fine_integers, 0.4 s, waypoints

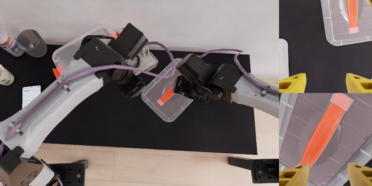R 286 -64 65, 16 19 -97, -26 -94 -23, 47. L 294 121 164, 8 -24 -97, -81 -59 8, 47. Camera 109 102 771, 23 -1 -97, -2 -100 0
28574,-6393,6500,-28949,4079,-1905,4734,29380,12061,16403,26332,-13267,2682,4750

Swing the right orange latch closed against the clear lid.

28008,-11119,10398,-26636,-3451,-5549,4844,30017,1532,11061,27480,-12075,3407,4752
